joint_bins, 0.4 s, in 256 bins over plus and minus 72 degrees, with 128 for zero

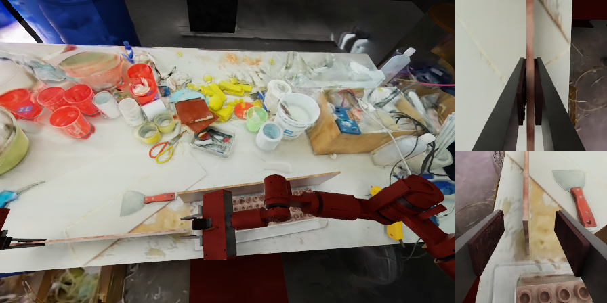R joints -13 109 6 -64 83 44 -12, 296 222 149, -1 76 -65, 100 1 0, 45. L joints -73 -11 55 -92 -103 108 85, 281 640 134, 1 -37 -93, -100 -3 0, 5. Camera 257 136 739, 45 -9 -89, -6 -100 7

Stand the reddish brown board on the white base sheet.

123 136 128 141 128 127 120 1 128 128 128 128 127 128 129 0
